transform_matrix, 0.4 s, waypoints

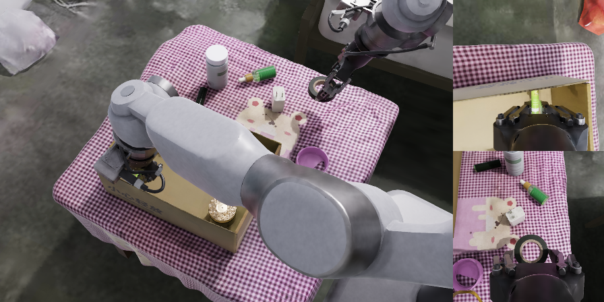R 441 -190 79, 33 3 -94, 8 -100 -1, 63. L 676 183 21, 25 0 -97, 97 -1 25, 14. Camera 284 457 869, 27 -43 -86, -85 -53 0
right matrix: 0.940 0.076 0.331 0.441 0.069 -0.997 0.032 -0.190 0.333 -0.007 -0.943 0.079; gripper: 0.063
left matrix: 0.010 0.968 0.252 0.676 1.000 -0.010 -0.002 0.183 0.000 0.252 -0.968 0.021; gripper: 0.014

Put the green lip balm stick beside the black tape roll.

right matrix: 0.926 0.172 0.335 0.545 0.160 -0.985 0.065 -0.141 0.341 -0.006 -0.940 0.107; gripper: 0.050
left matrix: 0.012 0.968 0.253 0.673 1.000 -0.011 -0.003 0.180 0.000 0.253 -0.968 0.032; gripper: 0.000
